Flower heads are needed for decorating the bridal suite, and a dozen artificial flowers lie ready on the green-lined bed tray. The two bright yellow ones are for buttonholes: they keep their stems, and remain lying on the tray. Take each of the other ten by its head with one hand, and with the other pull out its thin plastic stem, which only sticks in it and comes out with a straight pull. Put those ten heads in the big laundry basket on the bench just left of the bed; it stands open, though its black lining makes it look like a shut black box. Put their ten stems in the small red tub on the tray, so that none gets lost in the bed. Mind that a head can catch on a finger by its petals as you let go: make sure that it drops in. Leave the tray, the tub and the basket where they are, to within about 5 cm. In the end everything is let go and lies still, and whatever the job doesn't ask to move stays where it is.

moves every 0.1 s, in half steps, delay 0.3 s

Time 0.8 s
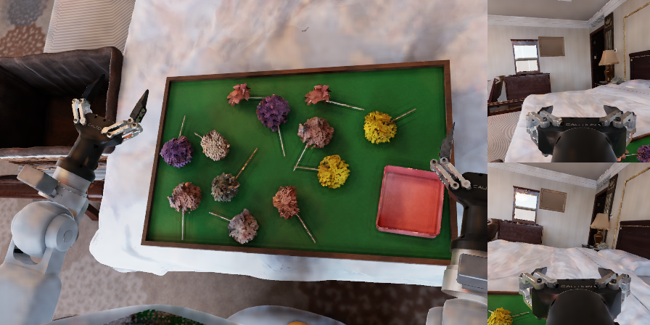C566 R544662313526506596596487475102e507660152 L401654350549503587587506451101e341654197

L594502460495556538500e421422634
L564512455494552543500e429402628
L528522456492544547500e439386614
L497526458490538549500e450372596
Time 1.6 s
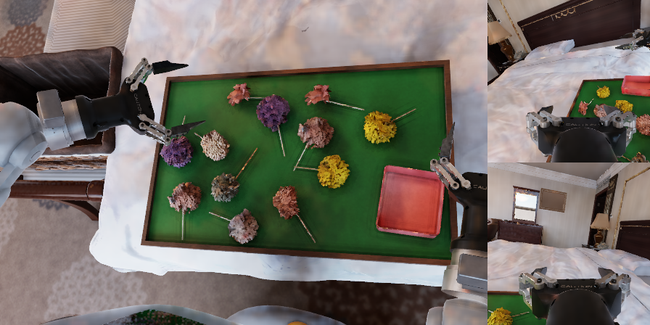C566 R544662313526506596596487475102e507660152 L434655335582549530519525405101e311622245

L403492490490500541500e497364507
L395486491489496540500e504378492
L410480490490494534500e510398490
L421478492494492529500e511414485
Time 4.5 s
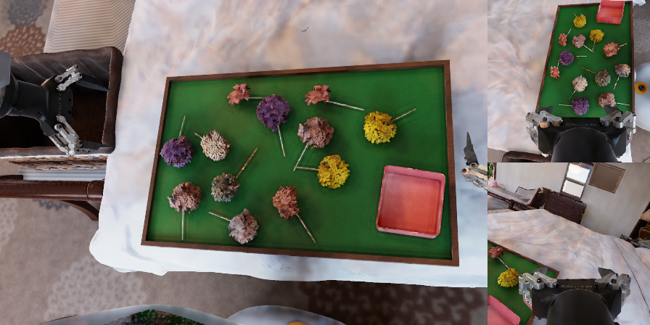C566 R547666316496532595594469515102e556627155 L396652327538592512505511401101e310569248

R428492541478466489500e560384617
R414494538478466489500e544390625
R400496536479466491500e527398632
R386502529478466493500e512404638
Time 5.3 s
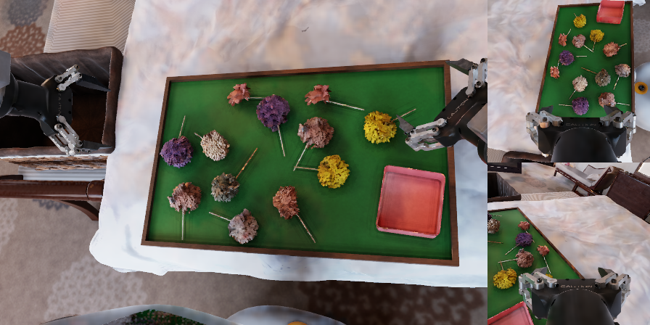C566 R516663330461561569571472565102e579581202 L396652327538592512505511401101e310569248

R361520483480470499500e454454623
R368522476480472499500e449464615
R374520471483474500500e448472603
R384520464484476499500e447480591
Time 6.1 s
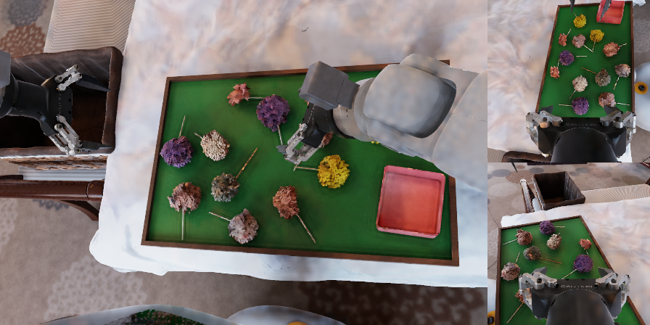C566 R467669324442575533541492591102e565563246 L396652327538592512505511401101e310569248

R471506486496494501500e483500522
R488504494e492500510
R496500501
hold
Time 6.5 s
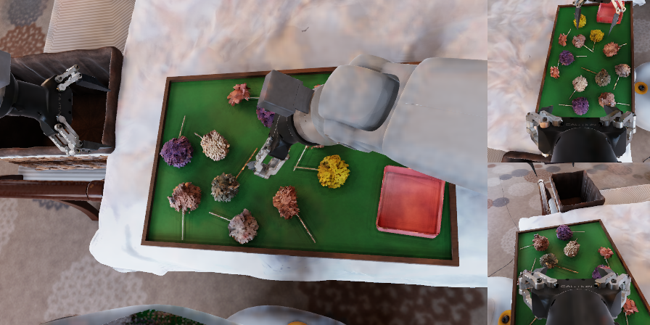C566 R452671318439576521531499595102e557561256 L396652327538592512505511401101e310569248

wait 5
L503502500e501498502
L512506499499500496500e503492505
L525510497497496492500e507484507
L532518497496492491500e510476510
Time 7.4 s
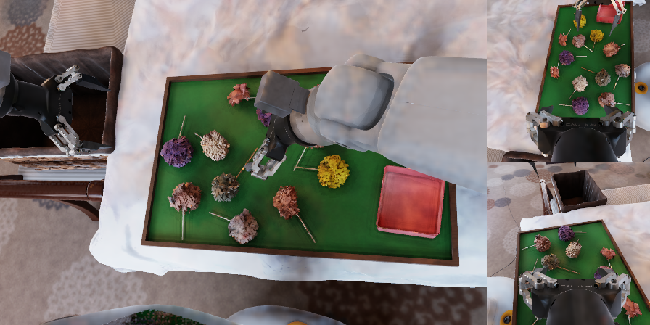C566 R451671317439576520531500595102e556561257 L396652327537592512505511401101e310569249

L539524497496490488500e515468514
L544530496495486486500e517464517
L542536497494480487500e522460524
L539540497494476487500e526460530
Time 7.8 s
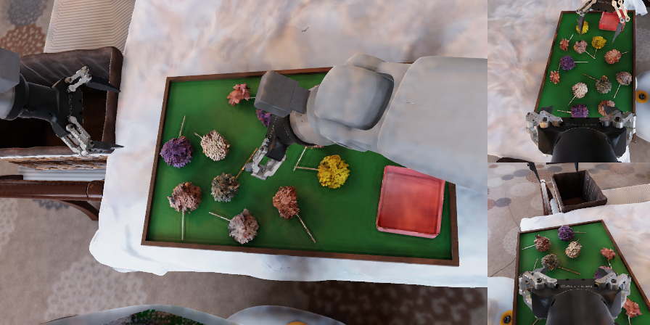C566 R451671317439576520531500595102e556561258 L402654327543589513510509401101e312565250

L532546500492472489500e530460535
L519556499490466492500e534462542
L503564500489462498500e536466548
L490568497488462504500e537472550
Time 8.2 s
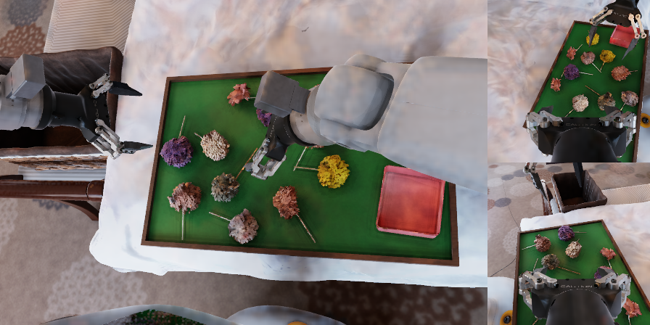C566 R451671317439576520531500595102e556561258 L410660328550585517527504404101e316557255

L478570493487460506500e539476551
L468570486488462511500e537482550
L459568480489464512500e535486546
L457560477490470514500e532492541
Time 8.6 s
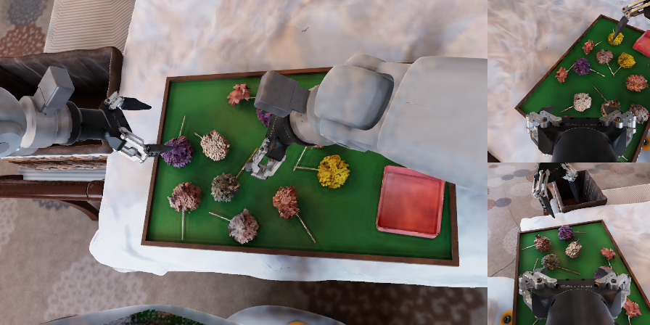C566 R451671317439576520531500595102e556561258 L410673330544586525554497416101e323551264

L456552475490474514500e527496535
L468536479494482512500e518498526
L484520487496490508500e512500516
L497508495e505500507
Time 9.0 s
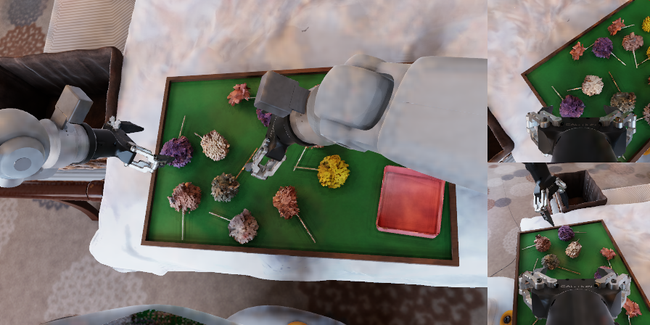C566 R451671317439576520531500595102e556561258 L401686327529591528574498432101e330548273

hold
hold
hold
hold
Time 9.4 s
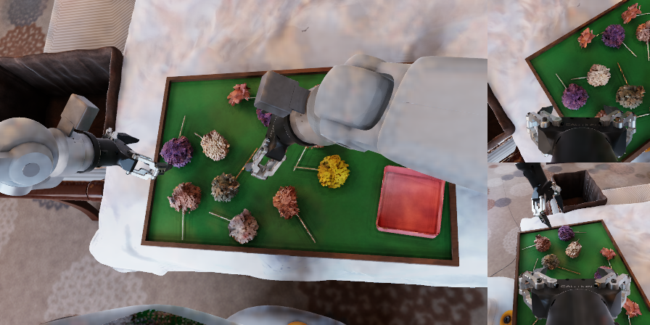C566 R451671317439576520531500595102e556561258 L397690324523593527578499437101e332548276

L504522509502500499493
L509542516502500499493
L510556517499500498495
L512556521
L509554520
L508554519
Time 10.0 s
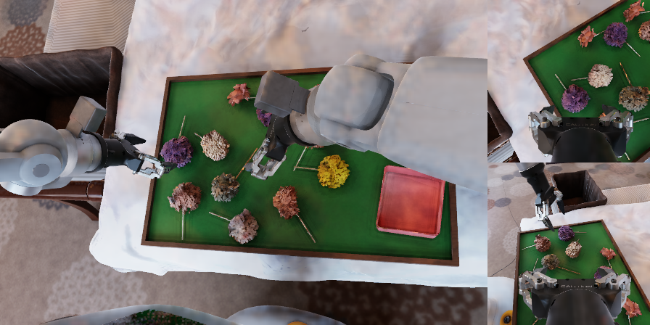C566 R451671317439576520531500595102e556561258 L399695326523593528578499437095e333552281

L507546517
L506538515
L504520509500500500460
L501506504500500500460
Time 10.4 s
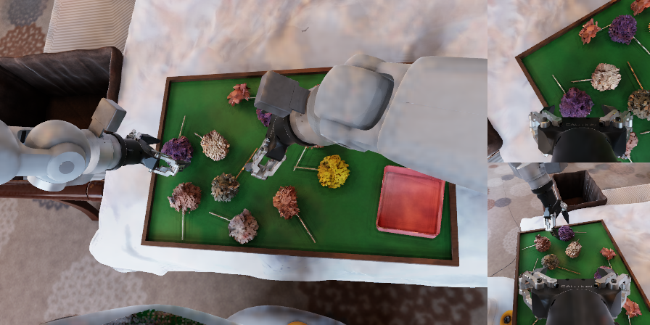C566 R451671317439576520531500595102e556561258 L401706330524593527578499437095e336560290

L501500502500500500460
L501500502500500500460
L501500502500500500460
L500500503500498500460
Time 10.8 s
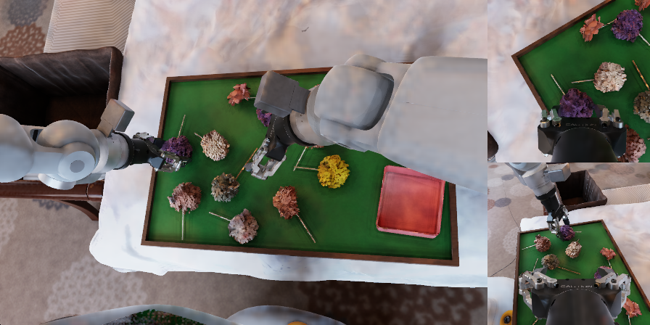C566 R451671317439576520531500595102e556561258 L401709331524593527578499437059e338563293

L494478495500500500460
L489456488500500500460
L499430481503508500490
L510414476506516501490
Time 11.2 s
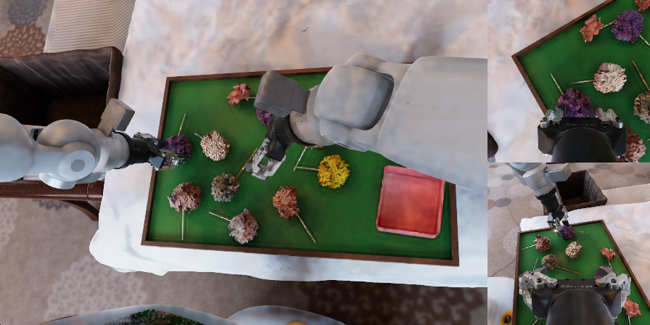C566 R451671317439576520531500595102e556561258 L401709331524593527578499437045e338563293

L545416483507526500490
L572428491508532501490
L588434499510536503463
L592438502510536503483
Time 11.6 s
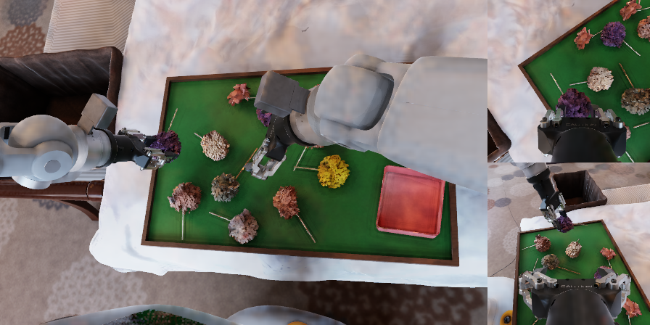C566 R451671317439576520531500595102e556561258 L402695328525593528572501431041e335553284

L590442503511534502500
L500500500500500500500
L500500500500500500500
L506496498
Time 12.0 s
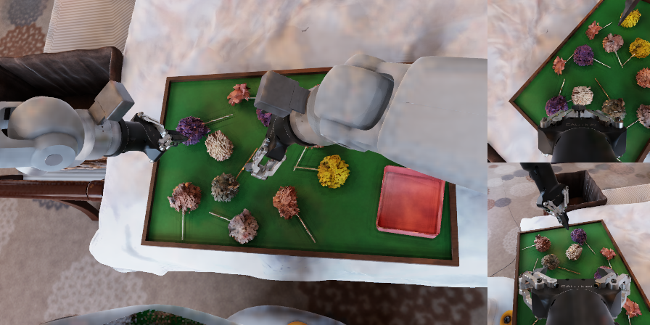C566 R451671317439576520531500595102e556561258 L419682328530592527554507416000e342544284

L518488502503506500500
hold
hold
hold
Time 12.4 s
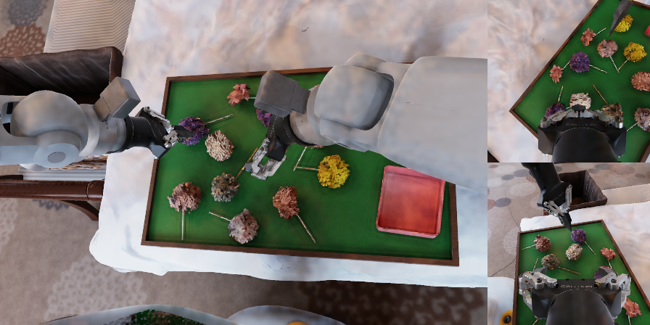C566 R451671317439576520531500595102e556561258 L421681328530591527551509414000e344543284

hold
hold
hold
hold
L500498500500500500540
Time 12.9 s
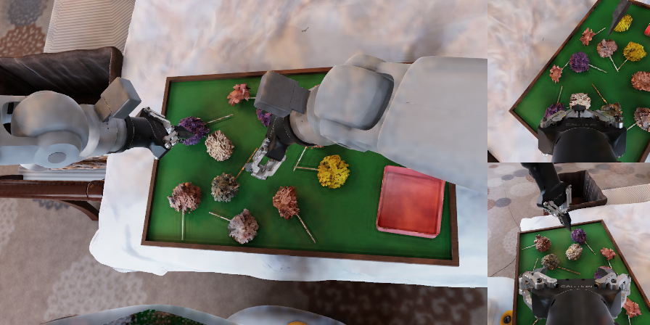C566 R451671317439576520531500595102e556561258 L421681328530591527551509414000e344543284

L500496500500500500540
L501496502500500500540
L501496502500500500540
L501494502502500499540
L501494502502500499540
L498498501500500500526
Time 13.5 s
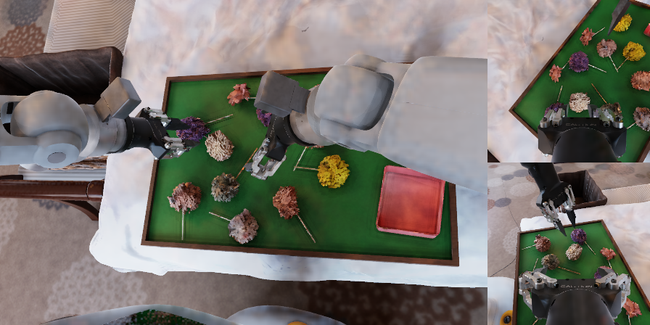C566 R451671317439576520531500595102e556561258 L421680328530592527551509414046e344543284

L498500501500500500513
hold
hold
hold
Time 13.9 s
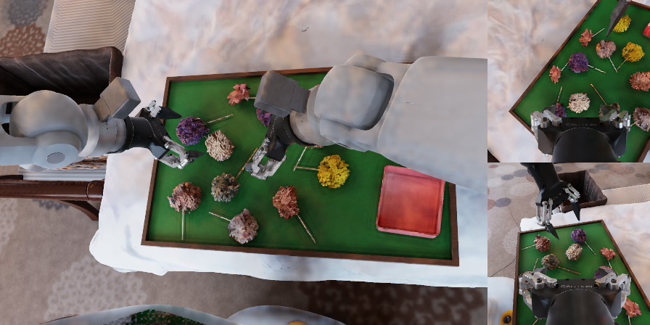C566 R451671317439576520531500595102e556561258 L421680327530591527551509414092e344542284

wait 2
L497502507498502501500e500502500
L492510516495508503500e506504508
L482520530491514509500e517506520
L468528542488516514500e525508529
L457530550485516518500e529512534
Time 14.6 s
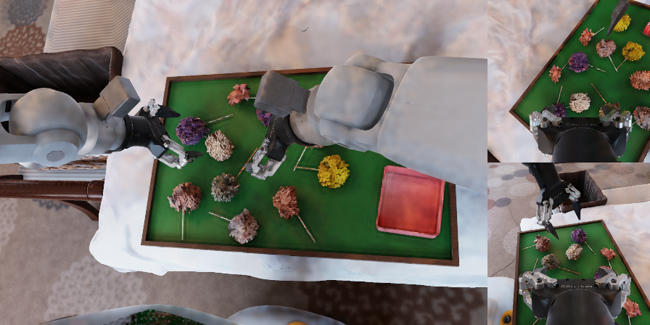C566 R451671317439576520531500595102e556561258 L421680328530592526550509414094e344542284

L447528550484516519500e529514534
L446522545485512518500e527514532
L453516538489508515500e523512525
L473510524492504510500e517508517
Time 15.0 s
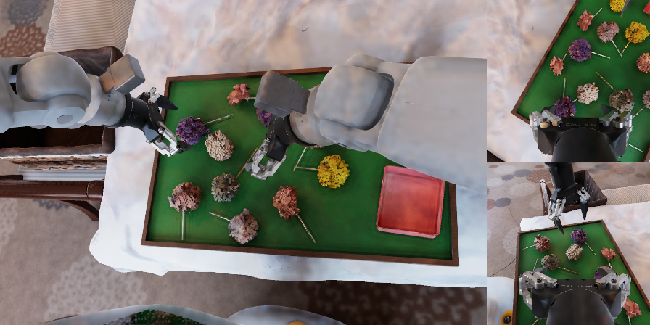C566 R451671317439576520531500595102e556561258 L414686335523597512537503407094e348544289

L489504512e509504509
hold
hold
hold
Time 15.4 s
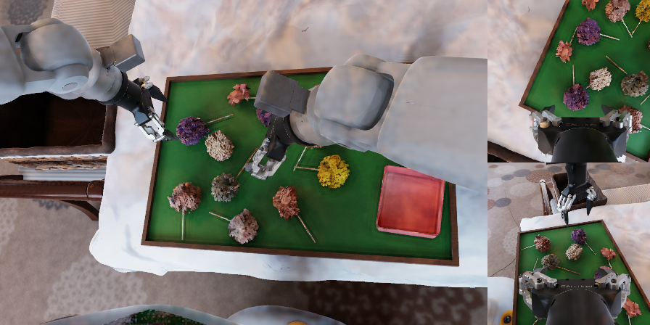C566 R451671317439576520531500595102e556561258 L406689340515599504532499405094e352546294

hold
L504524499
L508546501
L509558499e546518538
L508558501501500502500e551516538
L500560503
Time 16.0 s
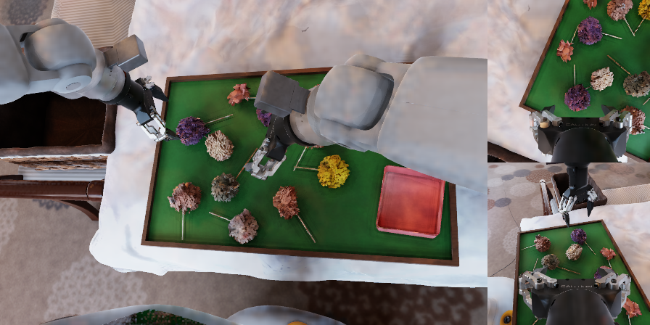C566 R451671317439576520531500595102e556561258 L406692341514599504532499405094e354548296

L502560499
L507548500
L506540501
L504522502500500500460e521510512
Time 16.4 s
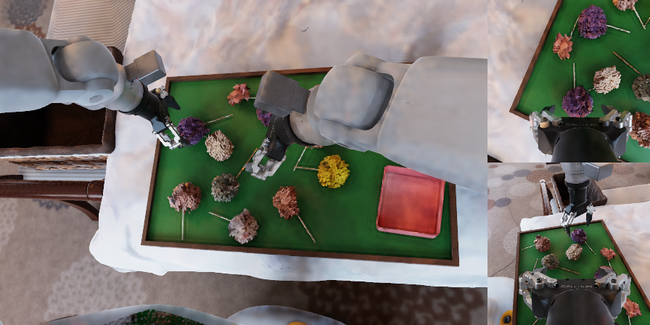C566 R451671317439576520531500595102e556561258 L408703341514599505532500405094e361553302

L503508500500500500460e516498506
L500500503500500500460
L498498501500500500460
L498498501500500500460
